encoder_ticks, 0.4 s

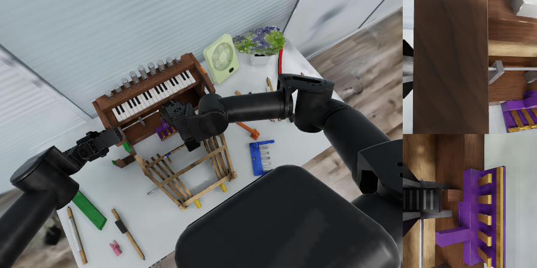R joints -49 -28 75 -94 87 -15 67, 524 -47 108, 70 0 -71, 0 100 0, 31. L joints -74 52 -105 -94 21 20 -20, 535 194 94, 43 -37 -82, -89 0 -47, 16. Camera 163 28 848, 26 -16 -95, -52 -85 0
1493,1731,2902,978,3036,1873,2813,31,1201,2639,856,981,2284,2276,1817,16

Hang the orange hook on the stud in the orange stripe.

1493,1731,2901,978,3036,1873,2813,43,1202,2640,859,976,2284,2276,1822,29
